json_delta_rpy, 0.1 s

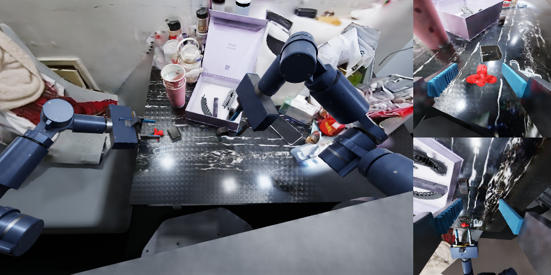R 481 -202 133, -2 34 -94, -100 -4 1, 56. L 580 89 45, 10 -81 -57, -99 -13 0, 69. Base. Head -12 62. Camera 152 -16 705, 47 -12 -88, -21 -98 2

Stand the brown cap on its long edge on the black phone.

{"right": {"grip": 0.60}, "left": {"position": {"x": -0.7, "y": -0.3, "z": 5.8}, "grip": 0.75}}
